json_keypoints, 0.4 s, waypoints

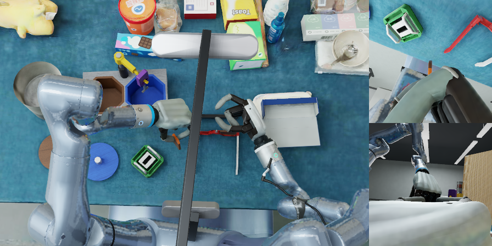R 354 -51 199, -9 92 37, 99 7 8, 21, tips -13 103 113, -28 124 134, -31 81 85, -49 78 81, -63 79 64. L 286 53 147, -57 -14 -81, 45 -88 -17, 4, tips 13 102 108, 34 113 130, 29 80 71, 47 78 67, 63 84 55. Camera -44 -4 1356, 30 3 -95, 10 -99 0
{"right": {"points": [365.3, -162.0, 153.8, 334.0, -52.6, 197.1, 374.4, -49.9, 200.4], "thumb": [-13.3, 103.2, 112.9], "index": [-27.9, 124.2, 133.8], "middle": [-31.0, 81.3, 85.0], "ring": [-49.3, 78.0, 80.9], "little": [-63.0, 79.4, 64.2]}, "left": {"points": [354.0, 69.5, 244.2, 291.3, 42.6, 144.8, 280.4, 63.8, 148.8], "thumb": [12.5, 102.5, 108.0], "index": [34.4, 112.9, 130.3], "middle": [29.3, 80.2, 71.3], "ring": [47.4, 78.4, 66.6], "little": [62.6, 84.0, 54.7]}}

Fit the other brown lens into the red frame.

{"right": {"points": [366.7, -161.9, 153.9, 331.8, -52.9, 196.9, 377.7, -49.5, 200.7], "thumb": [-13.0, 103.6, 111.8], "index": [-27.8, 123.1, 133.4], "middle": [-31.0, 81.3, 84.9], "ring": [-49.3, 78.0, 81.0]}, "left": {"points": [368.3, 106.7, 232.8, 309.7, 30.9, 159.9, 295.6, 45.0, 159.3], "index": [34.4, 112.8, 130.3]}}
